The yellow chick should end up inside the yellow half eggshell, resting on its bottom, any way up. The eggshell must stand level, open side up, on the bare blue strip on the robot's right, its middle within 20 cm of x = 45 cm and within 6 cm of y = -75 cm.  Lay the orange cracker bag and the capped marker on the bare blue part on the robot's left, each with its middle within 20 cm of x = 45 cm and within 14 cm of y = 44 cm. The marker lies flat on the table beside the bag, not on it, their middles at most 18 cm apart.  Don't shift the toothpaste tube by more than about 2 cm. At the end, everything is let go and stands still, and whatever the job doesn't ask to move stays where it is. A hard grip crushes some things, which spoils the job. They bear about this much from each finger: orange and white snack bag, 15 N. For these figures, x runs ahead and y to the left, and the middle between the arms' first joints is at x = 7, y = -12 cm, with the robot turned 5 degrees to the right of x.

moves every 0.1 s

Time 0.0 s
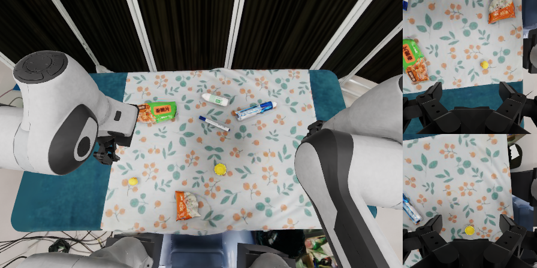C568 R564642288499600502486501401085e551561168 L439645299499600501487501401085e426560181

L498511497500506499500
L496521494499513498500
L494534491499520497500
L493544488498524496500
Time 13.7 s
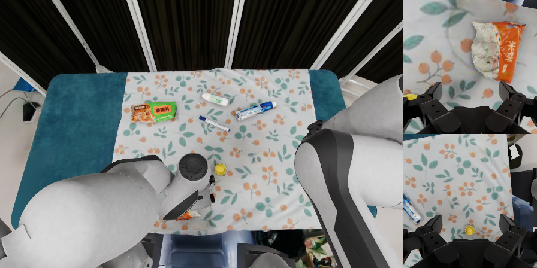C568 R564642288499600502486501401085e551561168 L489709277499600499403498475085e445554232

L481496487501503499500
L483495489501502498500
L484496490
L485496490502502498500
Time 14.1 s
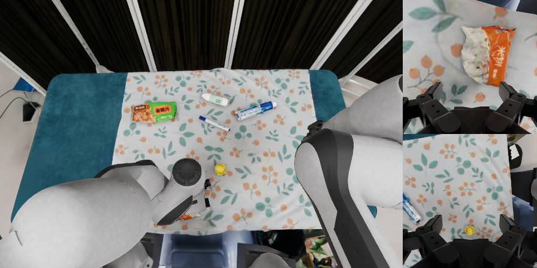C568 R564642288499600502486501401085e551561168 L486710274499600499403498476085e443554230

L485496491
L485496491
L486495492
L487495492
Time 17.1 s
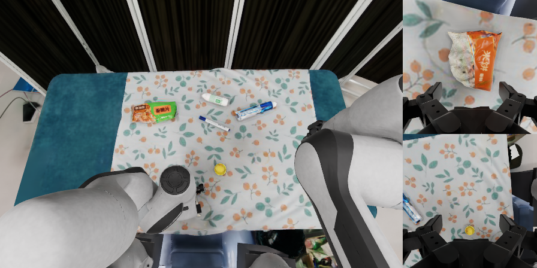C568 R564642288499600502486501401085e551561168 L481710271500600500402500478085e440553227

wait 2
L499508499
L499516498499499500500
L499517499
L499520499
L500520500
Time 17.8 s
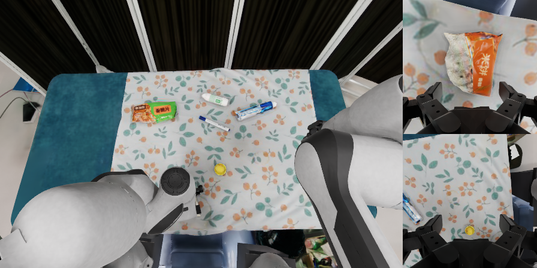C568 R564642288499600502486501401085e551561168 L480714270500600499403500477085e444554231

L501518500499499499500
L502515498
L503512496
L503509495
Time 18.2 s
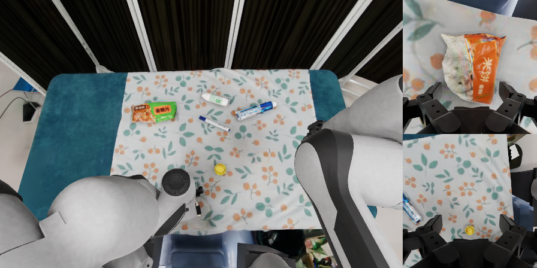C568 R564642288499600502486501401085e551561168 L480718269500600498403499476085e449556235

L503507494
L502505494
L501504494
L500502496
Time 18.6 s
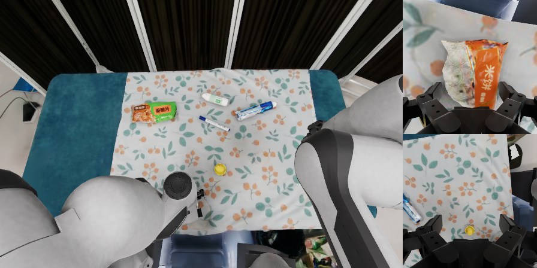C568 R564642288499600502486501401085e551561168 L481719267500600498403499477085e451557237

L499501498
hold
hold
hold
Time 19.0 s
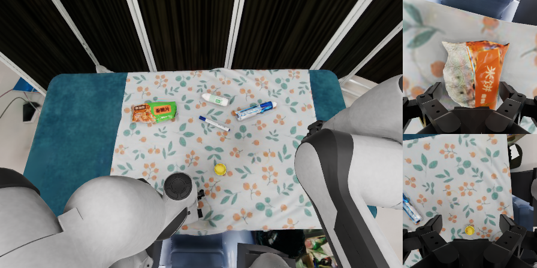C568 R564642288499600502486501401085e551561168 L482719267500600498403500476085e451557237

hold
L498500499
hold
hold
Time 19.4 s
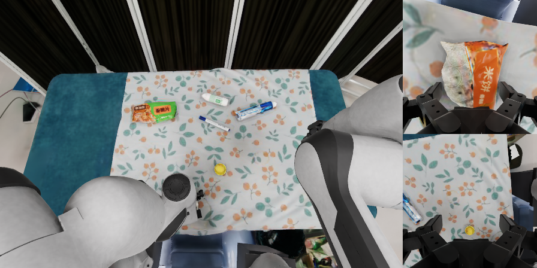C568 R564642288499600502486501401085e551561168 L481720267501600498403500476085e451557237

hold
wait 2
L500500500500500500494
L500500500500500500494
L500500500500500500494
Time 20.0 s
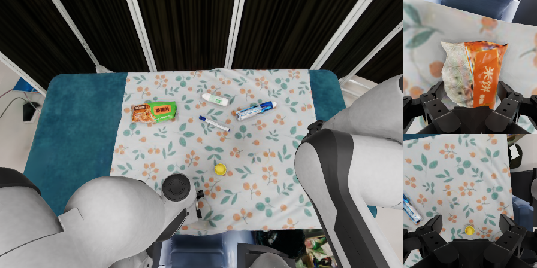C568 R564642288499600502486501401085e551561168 L481720267501600498403500476079e451557237

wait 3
L501490501
L502480503
L506467506
L510457509
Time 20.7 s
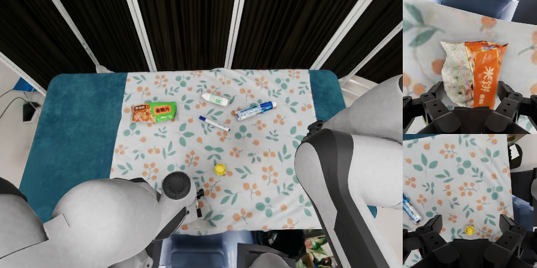C568 R564642288499600502486501401085e551561168 L481718267501600498403500477079e449556235

L510462508
L507471505
L502483501
L499491498
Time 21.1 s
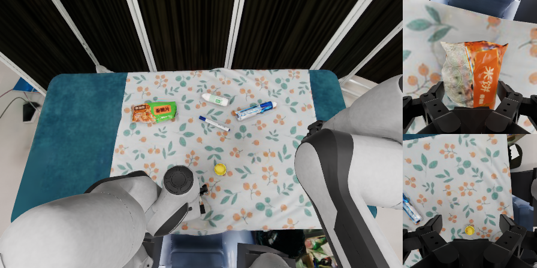C568 R564642288499600502486501401085e551561168 L484709270502600499403502477079e441553226

L497495497
L497496497
L498496497
L500496498
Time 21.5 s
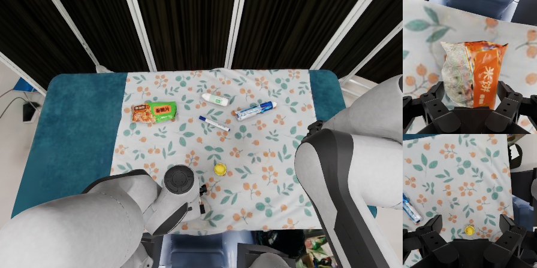C568 R564642288499600502486501401085e551561168 L484709270501600498403500477079e440553225

L500497499
hold
hold
hold
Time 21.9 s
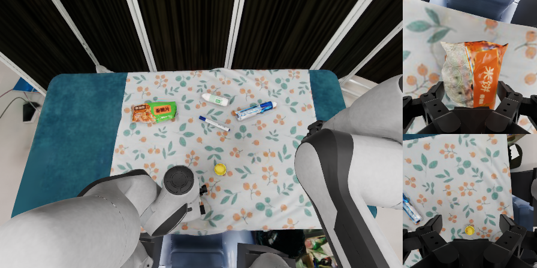C568 R564642288499600502486501401085e551561168 L484708269501600499403500476079e439553224

hold
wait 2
L491500507
L481499513500499500500
L470498521500498500500
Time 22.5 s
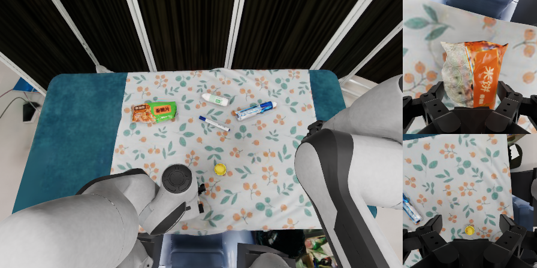C568 R564642288499600502486501401085e551561168 L481708271501600498403500475079e438552225

L462496526500498500500
L457494529500498500500
L456493529
L457493528500499500500
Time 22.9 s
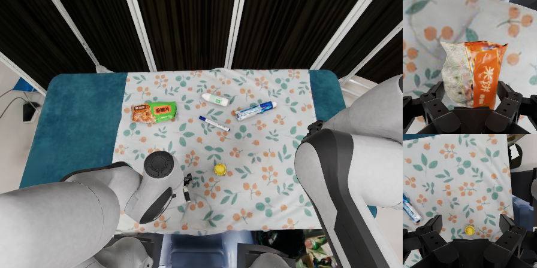C568 R564642288499600502486501401085e551561168 L470707279500600498404500471079e435552225

L458493527500499500500
L458494527500498500500
L458494527
L457495527500499500500
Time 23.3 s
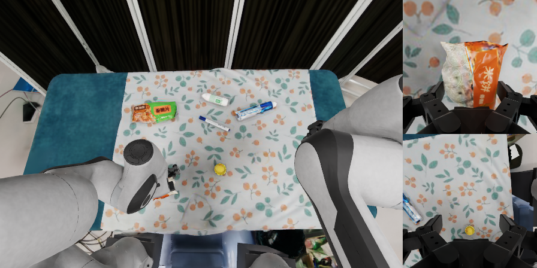C568 R564642288499600502486501401085e551561168 L458706286500600498405500468079e431552225

L456496526500499500500
L454497524500499500500
L453498523500499500500
L452499522500499500500
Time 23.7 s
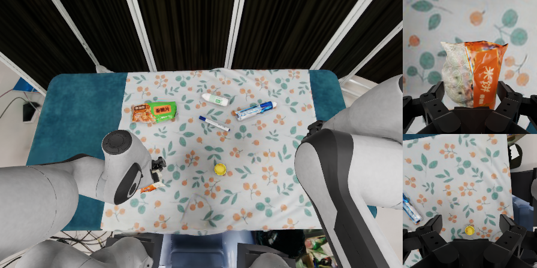C568 R564642288499600502486501401085e551561168 L445705291501600498406500465079e428552225

L452500522500499500500
L451501522500499501500
L450502522499499501500
L448503519499499501500
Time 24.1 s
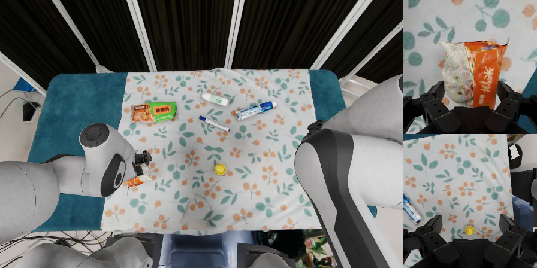C568 R564642288499600502486501401085e551561168 L432704296502600499407502462079e426552225

L447504517499499502500
L446505513499498502500
L445505510
L445505509498499501500
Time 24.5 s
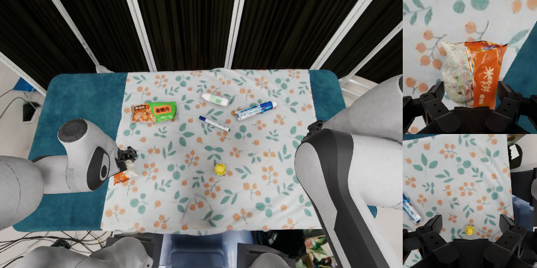C568 R564642288499600502486501401085e551561168 L420704299502600500409502459079e424553227

L444504508498499501500
L444504508499498501500
L444504507
L445505503499498501500
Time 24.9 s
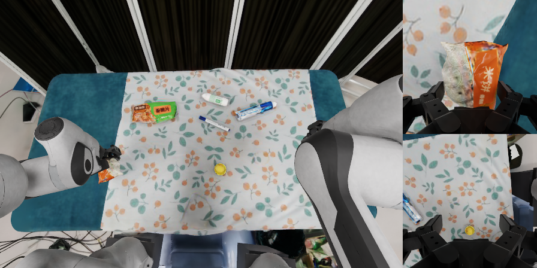C568 R564642288499600502486501401085e551561168 L404704300502600500410501457079e422553230

L445505500
L445505497498498501500
L445504494498498501500
L445504493499498501500
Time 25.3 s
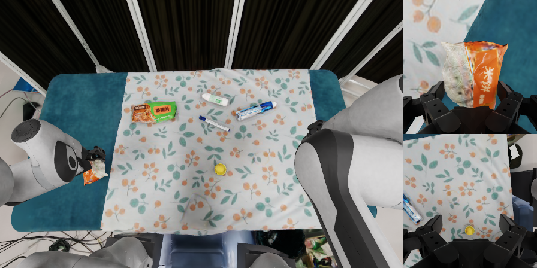C568 R564642288499600502486501401085e551561168 L390704298501600499411501454079e420554232

L445504493499498501500
L447509493499498501500
L449514493499498501500
L460526495
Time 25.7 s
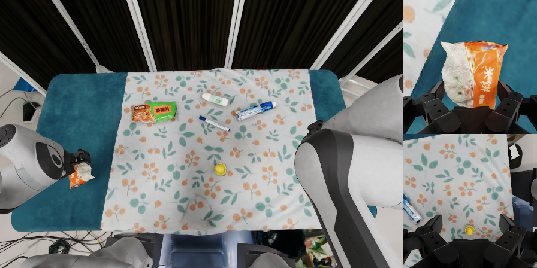C568 R564642288499600502486501401085e551561168 L378704295502600500413502451079e419554234

L470537498498499501500
L480540501498500502500
L485540503498502503500
L487536504498502504500
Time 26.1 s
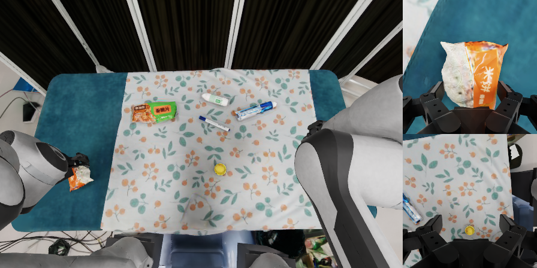C568 R564642288499600502486501401085e551561168 L374713294504600499414503449079e419558247

L488531504499502503500e482518534
L488522504499501503500e481513521
L488514503
L488509503500500502506
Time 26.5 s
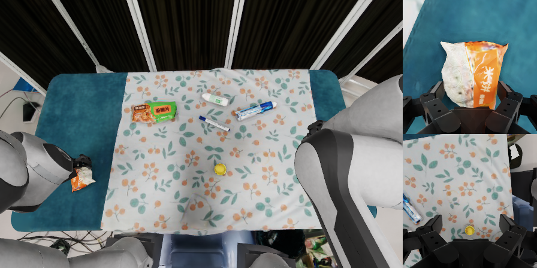C568 R564642288499600502486501401085e551561168 L373718294503600498413501450080e416561252

L491507504501500502506
L494507504
L495507503e490505505
L492500506e492502500
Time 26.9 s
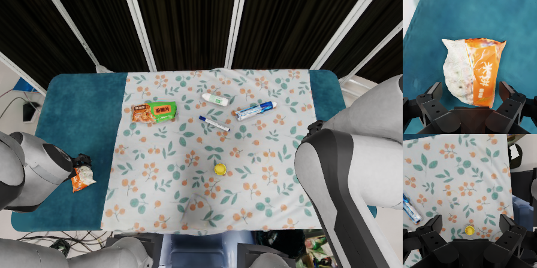C568 R564642288499600502486501401085e551561168 L372718295502600499413501451085e414561252

L490492509
L490477510
L494465509
L498454505
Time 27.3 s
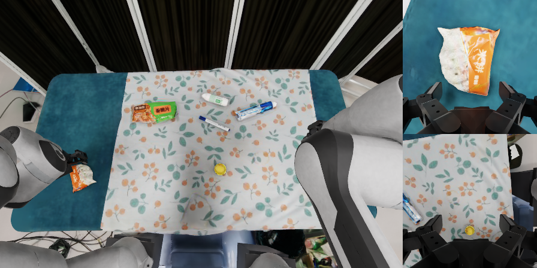C568 R564642288499600502486501401085e551561168 L368714298499600498413499451085e414560249

L501446502
L504457499
L507471497
L508485495
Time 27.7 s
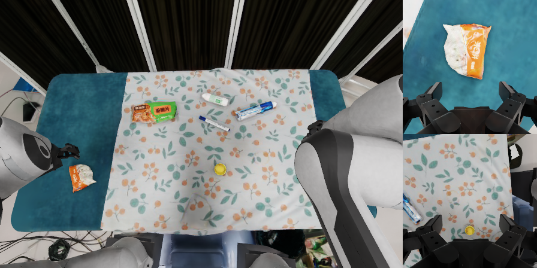C568 R564642288499600502486501401085e551561168 L366703300499600500413499450085e416556240

L509495493
L509498493
L509498493
L507497495
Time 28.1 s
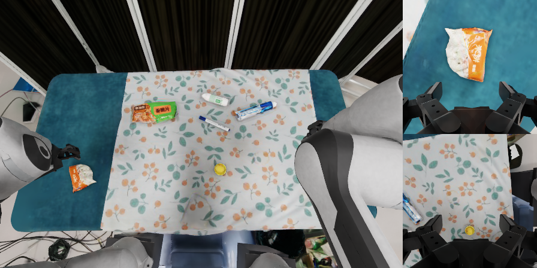C568 R564642288499600502486501401085e551561168 L368703298500600498413499450085e417556238

L504496497
L502496499
L500497500
hold
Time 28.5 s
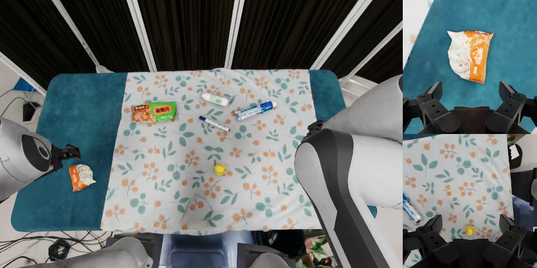C568 R564642288499600502486501401085e551561168 L369702298501600499413500450085e417555237

hold
hold
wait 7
L511502504499499500500
L522502508499498500500
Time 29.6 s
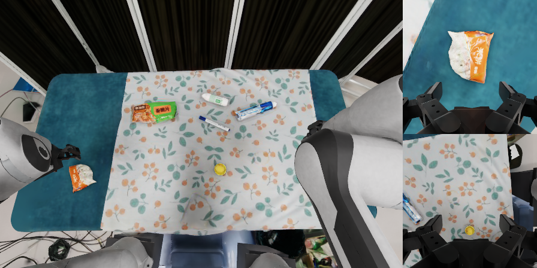C568 R564642288499600502486501401085e551561168 L369702298501600499413500450085e418555237

L534502513500496500500
L543501516500495500500
L547500518501494500500
L547498518501494501500
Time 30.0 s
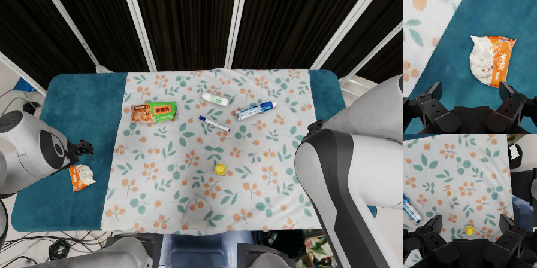C568 R564642288499600502486501401085e551561168 L381703302501600497415499447085e420555238

R495506501 L546497517502493501500
R491511502 L545496517502493501500
R486517503 L545497516503493500500
R482522504 L545497516503493500500
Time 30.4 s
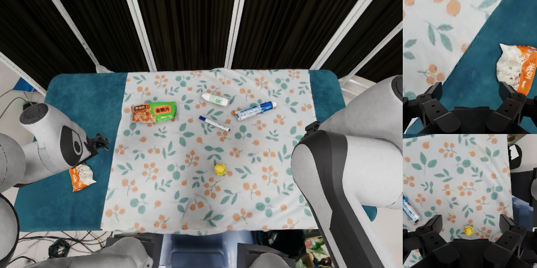C568 R563643288499600501487501401085e551560169 L395703307501600496419499442085e423555238

R479525505 L545497517503493501500
R478527505 L546497517503493500500
R477527506 L546498518503493500460
R478527506 L546498518503493500460
